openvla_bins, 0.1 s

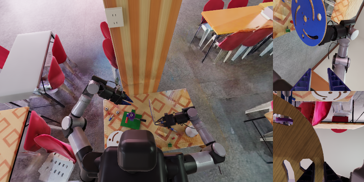R 158 262 988, -89 31 35, 14 89 -43, 15. L -39 85 880, 84 37 40, 55 -63 -55, 28. Camera 1314, -2 -48 -88

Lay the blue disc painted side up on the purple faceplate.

126 128 126 127 126 128 0 128 127 127 126 129 127 68
